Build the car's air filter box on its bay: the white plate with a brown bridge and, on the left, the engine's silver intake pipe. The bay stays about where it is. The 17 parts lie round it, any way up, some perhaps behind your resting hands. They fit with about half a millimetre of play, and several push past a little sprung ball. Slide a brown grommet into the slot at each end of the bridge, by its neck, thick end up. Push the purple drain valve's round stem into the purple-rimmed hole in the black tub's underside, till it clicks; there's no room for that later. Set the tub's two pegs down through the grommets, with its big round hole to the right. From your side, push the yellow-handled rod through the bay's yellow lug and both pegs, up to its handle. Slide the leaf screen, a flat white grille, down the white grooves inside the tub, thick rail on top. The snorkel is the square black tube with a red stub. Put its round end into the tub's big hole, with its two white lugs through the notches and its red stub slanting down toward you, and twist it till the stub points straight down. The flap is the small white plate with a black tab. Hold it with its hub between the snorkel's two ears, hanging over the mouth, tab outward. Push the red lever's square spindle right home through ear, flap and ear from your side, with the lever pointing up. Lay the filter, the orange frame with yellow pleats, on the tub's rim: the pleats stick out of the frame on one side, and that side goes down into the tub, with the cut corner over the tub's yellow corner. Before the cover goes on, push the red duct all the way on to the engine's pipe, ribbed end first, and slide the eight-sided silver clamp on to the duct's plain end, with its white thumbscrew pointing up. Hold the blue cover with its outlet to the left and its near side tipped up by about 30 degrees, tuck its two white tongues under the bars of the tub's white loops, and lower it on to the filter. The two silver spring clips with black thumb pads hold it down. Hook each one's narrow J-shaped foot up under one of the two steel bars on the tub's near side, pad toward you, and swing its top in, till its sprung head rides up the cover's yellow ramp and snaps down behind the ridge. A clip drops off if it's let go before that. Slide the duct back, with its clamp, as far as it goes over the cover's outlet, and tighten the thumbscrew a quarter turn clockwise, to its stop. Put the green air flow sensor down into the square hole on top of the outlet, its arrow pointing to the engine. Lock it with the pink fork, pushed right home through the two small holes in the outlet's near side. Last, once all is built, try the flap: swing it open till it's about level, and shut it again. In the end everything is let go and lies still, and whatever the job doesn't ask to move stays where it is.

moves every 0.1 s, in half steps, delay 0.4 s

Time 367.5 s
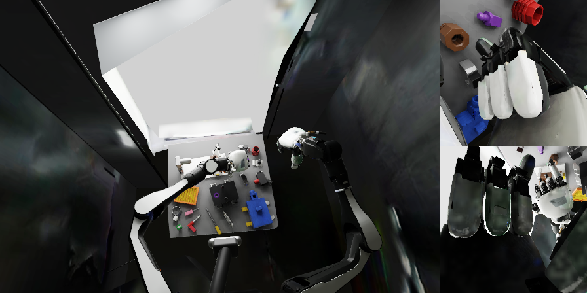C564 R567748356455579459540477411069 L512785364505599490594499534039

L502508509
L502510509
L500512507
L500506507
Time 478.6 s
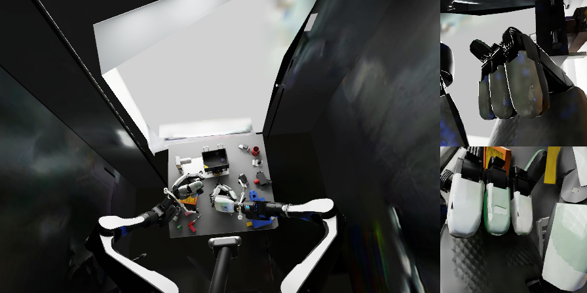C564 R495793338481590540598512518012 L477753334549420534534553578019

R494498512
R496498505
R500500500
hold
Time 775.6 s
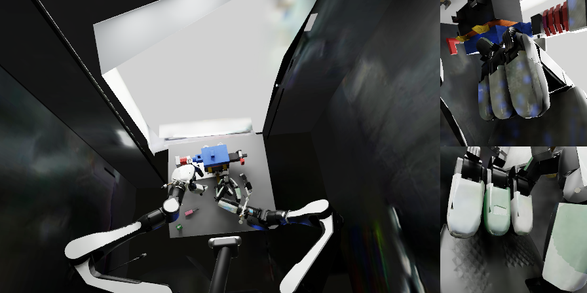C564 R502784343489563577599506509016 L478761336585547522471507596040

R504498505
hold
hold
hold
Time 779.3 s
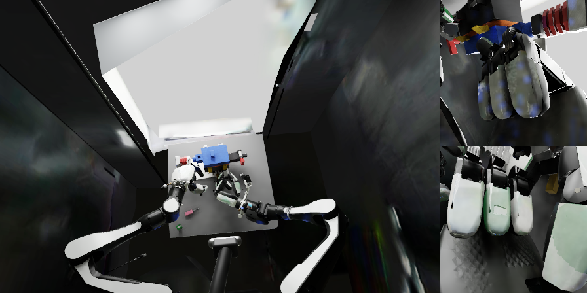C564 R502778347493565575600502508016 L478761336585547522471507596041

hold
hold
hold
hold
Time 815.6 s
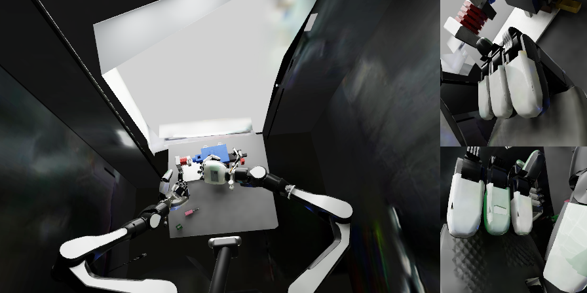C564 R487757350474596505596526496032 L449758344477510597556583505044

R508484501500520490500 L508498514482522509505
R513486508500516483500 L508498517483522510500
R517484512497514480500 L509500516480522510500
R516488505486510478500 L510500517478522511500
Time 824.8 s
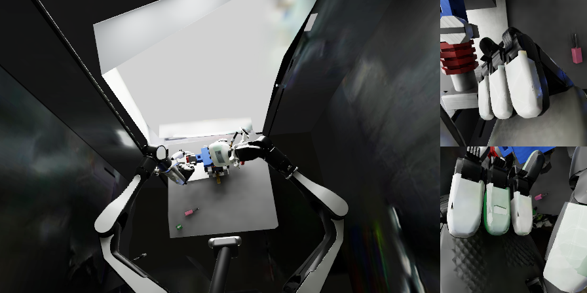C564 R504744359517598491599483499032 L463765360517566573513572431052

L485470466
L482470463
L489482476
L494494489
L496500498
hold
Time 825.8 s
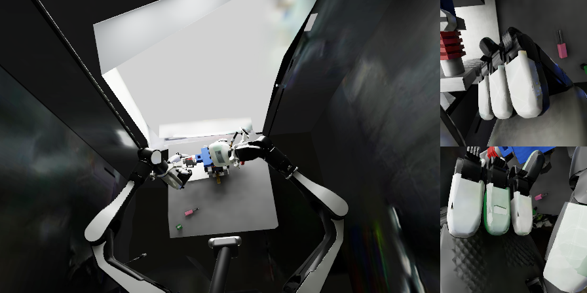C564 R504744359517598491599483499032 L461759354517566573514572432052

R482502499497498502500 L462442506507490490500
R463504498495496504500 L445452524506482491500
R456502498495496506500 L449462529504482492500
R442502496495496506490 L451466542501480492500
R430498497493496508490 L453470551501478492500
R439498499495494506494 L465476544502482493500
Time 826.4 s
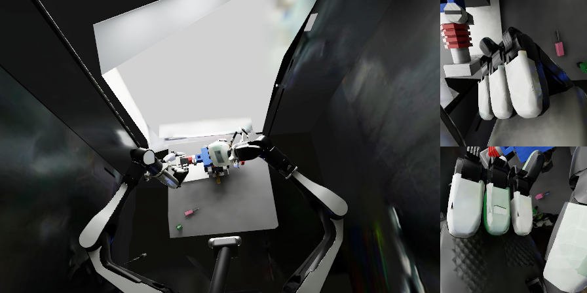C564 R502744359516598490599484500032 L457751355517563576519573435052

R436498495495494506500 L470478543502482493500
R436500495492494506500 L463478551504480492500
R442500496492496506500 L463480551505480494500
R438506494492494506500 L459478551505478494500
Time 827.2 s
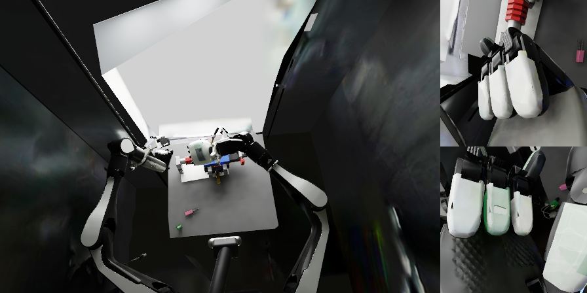C564 R480743358507598482600494508028 L438741372501559581544573447052

R484518499495498504500 L484486522504490495500
R488520501 L483486520504490495500
R490518500497500502500 L486488518503492498500
R489512498497498502500 L489490516503494498500
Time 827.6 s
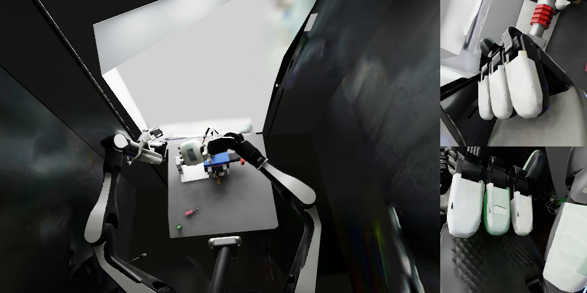C564 R472745357504598478599499511028 L433738378495557582551572453052

R490510500 L492490513503496498500
R493510500 L491492512502496496500
R493512500498498501500 L491492512502494496500
R492510499 L493494510
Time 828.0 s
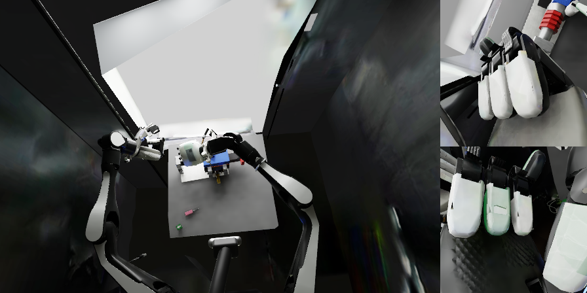C564 R470748358502597477599500512028 L430736381491555583555572458052

R497504500 L498496507
L500500503
hold
hold
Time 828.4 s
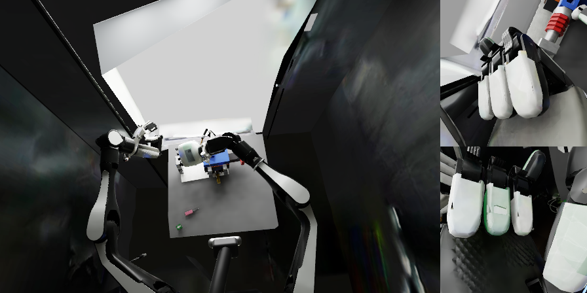C564 R469750358502597476599502513028 L428735383489554583557572461052

hold
hold
hold
hold
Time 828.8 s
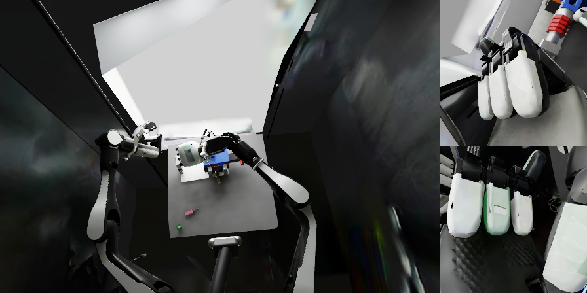C564 R469750358502597475599502513028 L428735383489554583558572461052

R499512498498498501500
R499522498
R500524497
R500520500
R500516503
R498514501
R500516500
R498516501
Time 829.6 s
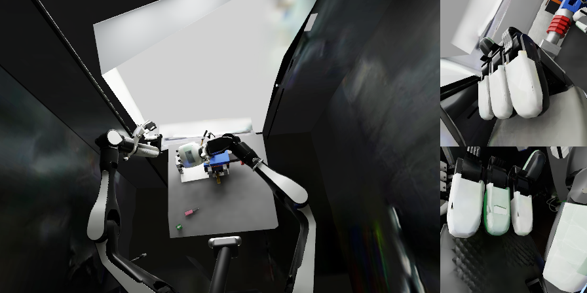C564 R469754357502597475599502514028 L428735383489554583558572461052

R500516503
R501508502
hold
R501498502500500500475
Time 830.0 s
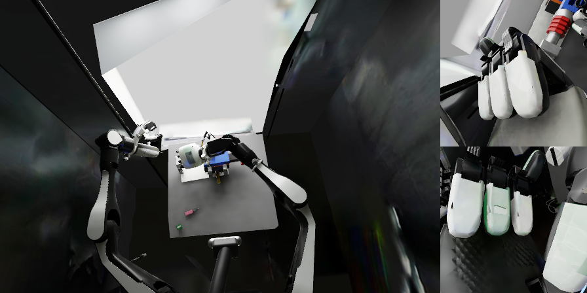C564 R468756357501597475599502514028 L428735383489554583558572461052

R501498502500500500475
R501500502500500500486
R500500500500500500488
R500500500500500500488
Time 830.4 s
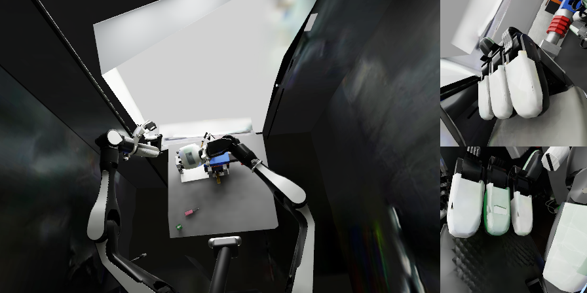C564 R468757358501597474599502514017 L428735383489554583558572461052

R501500502500500500488
hold
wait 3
R503502500500514500490
R506504501499528498490
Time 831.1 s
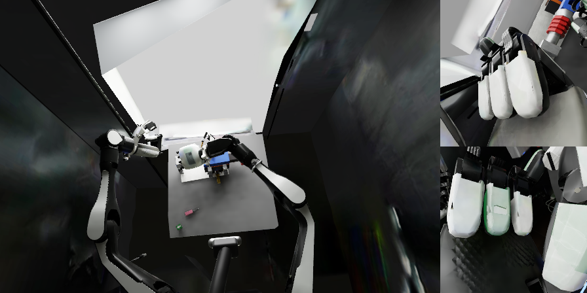C564 R468757357501597474599503515016 L428735383489554583558572461052

R506502501500534500490
R504500502503534500490
R503498500504532502490
R501500502504530502490
R502500503503526500490
R502500503504522499490
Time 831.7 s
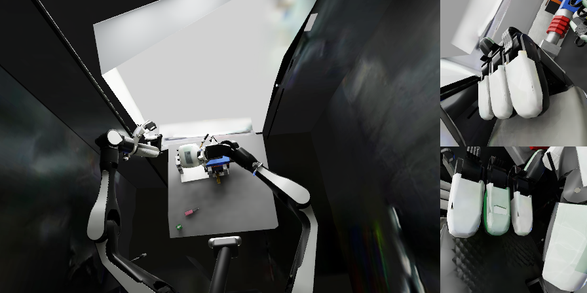C564 R468757357495596472600503492016 L428735383489554583558572461052

R499500498504518499490
R496500498504516499490
R496500498503516498490
R496500498503514498490
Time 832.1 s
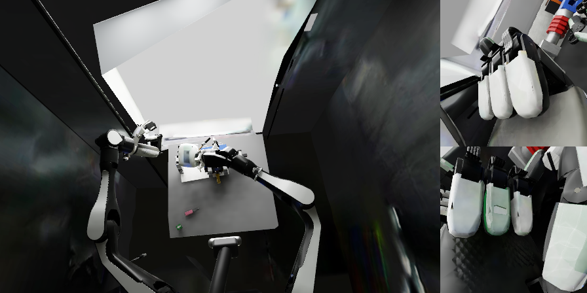C564 R468757357489596473596504472016 L428735383489554583558572461052

R500500500503514498490
R502502499503514498490
R500500500503514498490
R500500500503516498490
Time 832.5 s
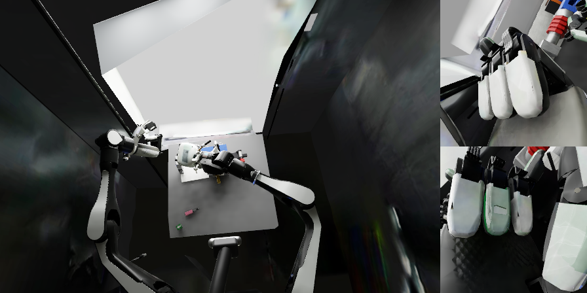C564 R468757357485596475591503459016 L428735383489554583558572461052

R500500500503518498490
R500502500505518496490
R500502500505522496490
R500500500502526496490
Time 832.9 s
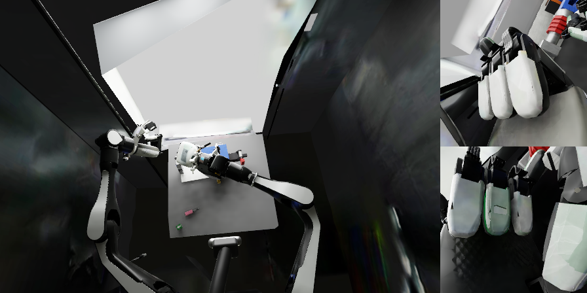C564 R468757357482595476586504449016 L428735383489554583558572461052

R502500503502528496490
R502500503502530496490
R501500502502530496490
R503502500502530496490
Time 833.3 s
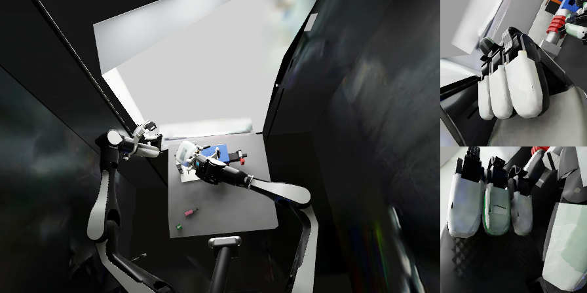C564 R468757357477595480576504435016 L428735383489554583558572461052

R501498502502532499490
R500494503502532499490
R498494501502530499490
R500498500500530497490
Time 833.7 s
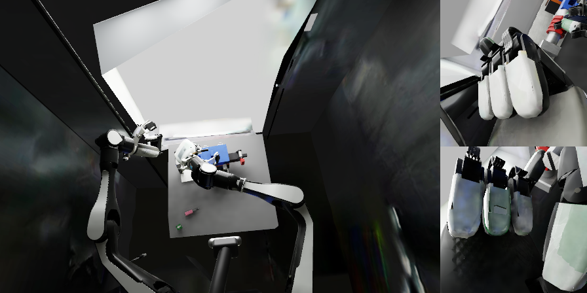C564 R467757357474595484561504421016 L428735383489554583558572461052

R500498500500532497490
R500498500502532499490
R500498500502532499490
R500498500500530497490
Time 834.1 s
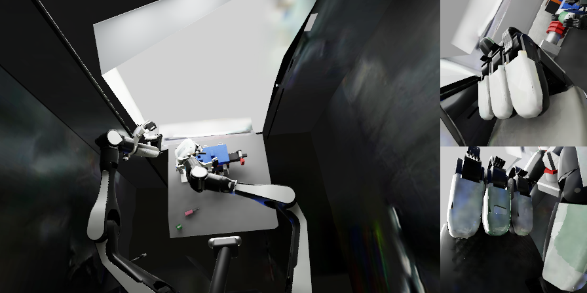C564 R467757358470595491540503408016 L428735383489554583558572461052

R498498501500530497490
R498500501500532500490
R500498500500532500490
R500498500500532497490
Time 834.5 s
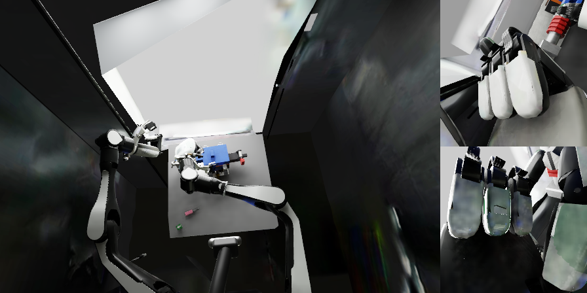C564 R467757358469595497519503402016 L428735383489554583558572461052

R501498502500518497490
R504498502500504497490
R507500502
R507502502
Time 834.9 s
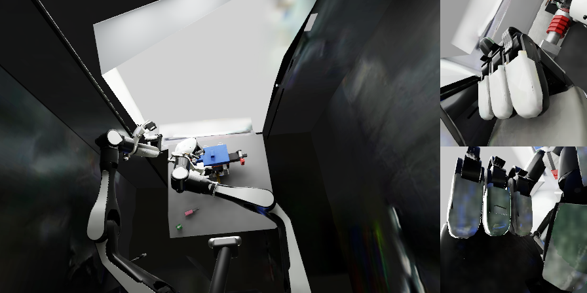C564 R467757358469595503498503400016 L428735383489554583558572461052

R507502502
R507500502
R507498502
R507498502
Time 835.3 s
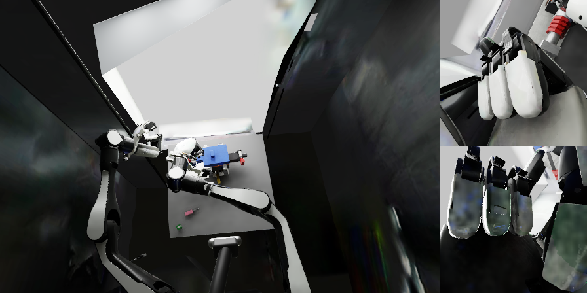C564 R467757358469595504496503400016 L428735383489554583558572461052

R507500502
R507500502
R505498504
R505498504
R507500502
R507500502
R505498504
R505498504
R507498502
R507500502502502499520
R507500502502502499520
R505498504502502499516
R503500500500500500510
R500500500500500500507
R500500500500500500506
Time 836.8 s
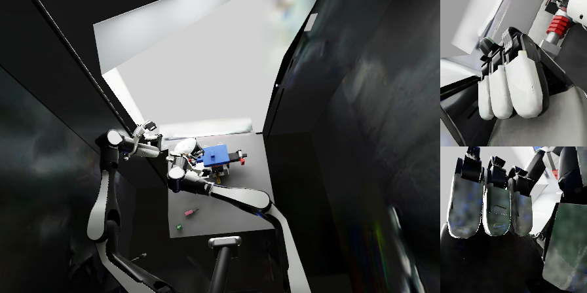C564 R467757358469595505496503400020 L428735383489554583558572461052

R500500500500500500505
R500500500500500500505
R503484498498498501505
R506468495498498501505
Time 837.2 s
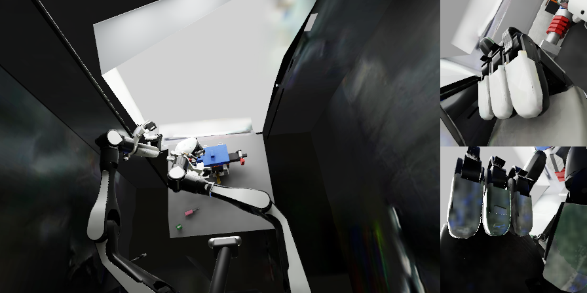C564 R468757358470595505495503400025 L428735383489554583558572461052

R510456497
R513452500
R510472500
R504494499
hold
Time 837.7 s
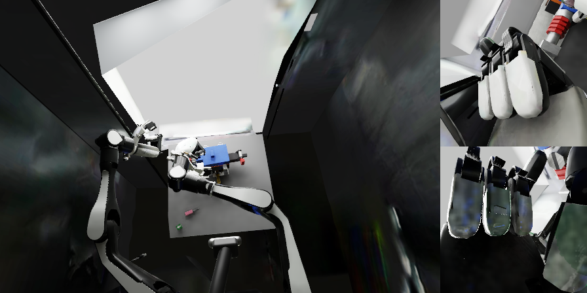C564 R469753358470595504496503400026 L428735383489554583558572461052

R500504497
hold
hold
hold
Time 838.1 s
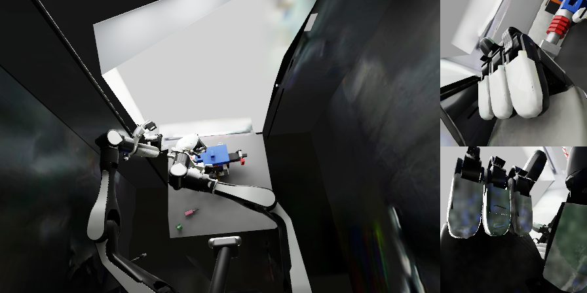C564 R470749358469595505496503400026 L428735383489554583558572461052

hold
R501492474498488504500
R502482446498476507500
R500494430496474505507
R498508431498478504507
R497516440497482502507
R493524438497484502506
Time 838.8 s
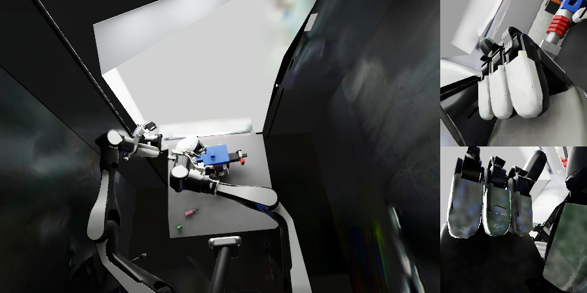C564 R470749352467595500504501400026 L428735383489554583558572461052

R488526434500484503505
R489522443500486500505
R487524442498486501505
R481526439500486503500
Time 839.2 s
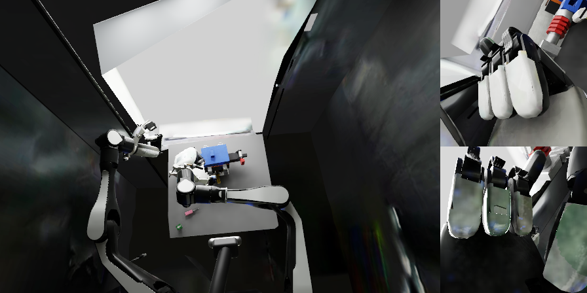C564 R468750340465593494516500401029 L428735383489554583558572461052

R483528438500486503500
R482532436498486501500
R481536434498484501500
R481532442498486501500
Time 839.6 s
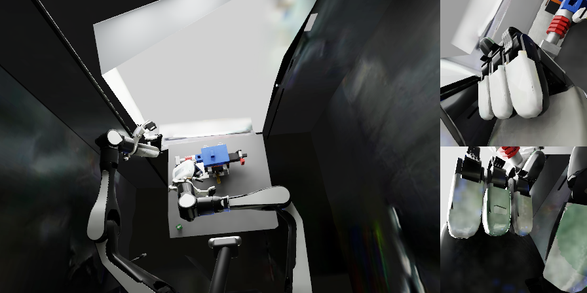C564 R466754330464593491524500403029 L428735383489554583558572461052

R481534439498486501500
R481536439500486503500
R482534443498486501500
R481538442498484501500
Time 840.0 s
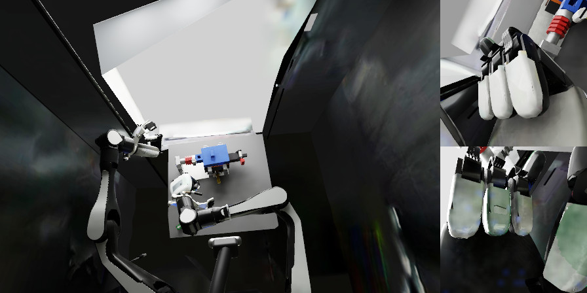C564 R463761319463592487532499405030 L428735383489554583558572461052

R478538444498484504500
R479536446498484504500
R485522464498490501500
R486518475498490501500
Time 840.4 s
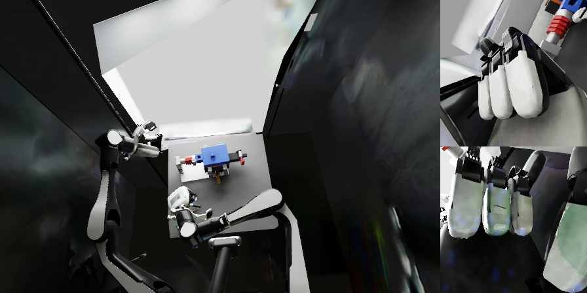C564 R460768307463592483540499408030 L428735383489554583558572461052

R486520478500490503500
R488522477500490503500
R490522477498492501500
R490516480498492501500
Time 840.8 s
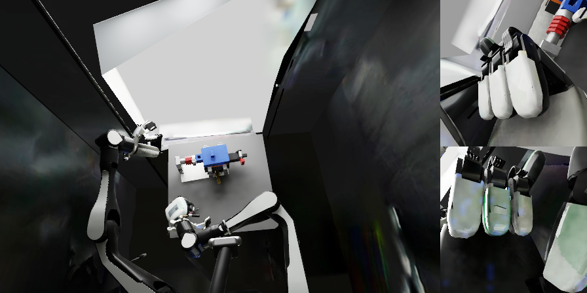C564 R457774300464591479547499412030 L428735383489554583558572461052

R489512486498494501500
R492512486498494501500
R492510486498494501500
R494510489
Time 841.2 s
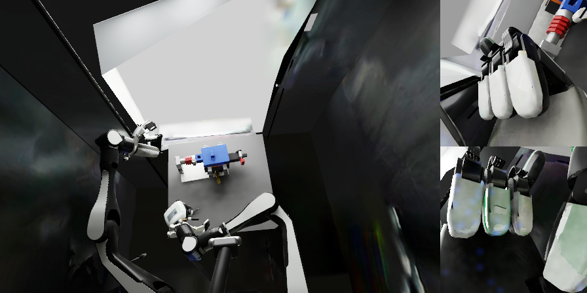C564 R456778297464590477551499414030 L428735383489554583558572461052

R495504496
R496500501
R497498502
hold
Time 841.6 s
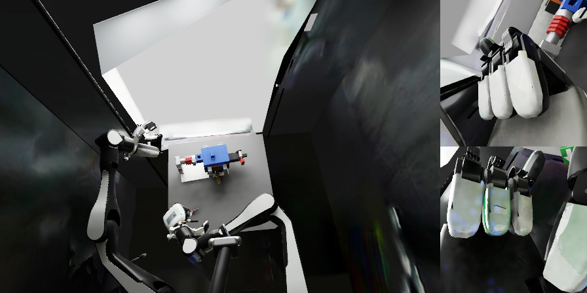C564 R455780295464590475554498416030 L428735383489554583558572461052

hold
hold
R493512498503502500500
R488522497504504499500
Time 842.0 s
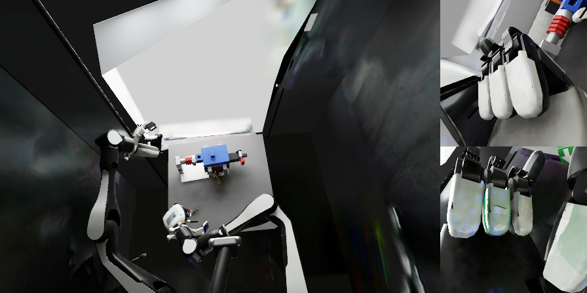C564 R454780294464590475554498416030 L428735383489554583558572461052

R490522493
R490520490
R490516493
R492514496
R492514493
R492514493
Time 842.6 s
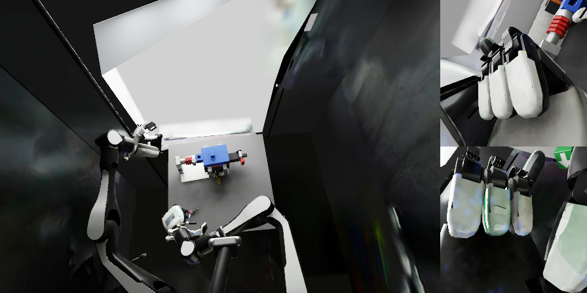C564 R453783294464590477553499415030 L428735383489554583558572461052

R492516493
R495510494
R498504497
R498498501
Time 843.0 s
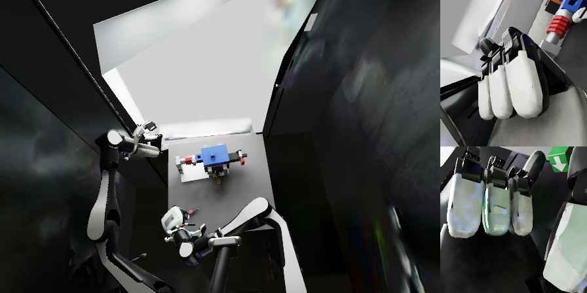C564 R452786294464591477553500415030 L428735383489554583558572461052

R498498501500500500468
R498500501500500500468
R498500501501500502482
R500500500500500500487
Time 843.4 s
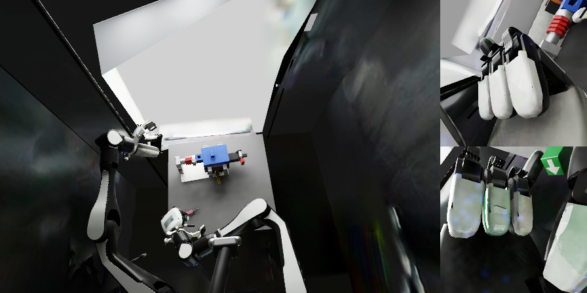C564 R451787293464591477553499415030 L428735383489554583558572461052

R500498500500500500487
R499500498498500501487
hold
hold
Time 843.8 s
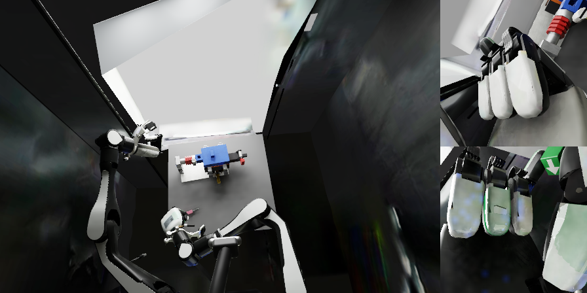C564 R451787293464590477553500415017 L428735383489554583558572461052

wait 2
R504478505
R507460510
R515436529499504496490
R525424546498508491490
R534420562496516488490
